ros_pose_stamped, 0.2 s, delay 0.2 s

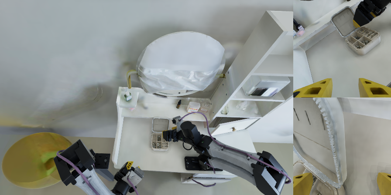R 170 -127 44, 53 58 -62, 46 -81 -36, 74. L -48 58 138, 84 -40 -35, -52 -79 -33, 31. Camera -191 19 896, 57 -1 -82, 2 -100 3
right_pose: {position: {x: 0.1698, y: -0.1267, z: 0.0439}, orientation: {x: -0.886, y: -0.157, z: -0.346, w: 0.267}}
right_gripper: {position: 0.0740}
left_pose: {position: {x: -0.0483, y: 0.0580, z: 0.1377}, orientation: {x: 0.756, y: -0.324, z: 0.569, w: 0.023}}
left_gripper: {position: 0.0305}

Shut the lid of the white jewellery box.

right_pose: {position: {x: 0.1772, y: -0.1147, z: 0.0608}, orientation: {x: -0.872, y: -0.150, z: -0.369, w: 0.284}}
right_gripper: {position: 0.0748}
left_gripper: {position: 0.0318}
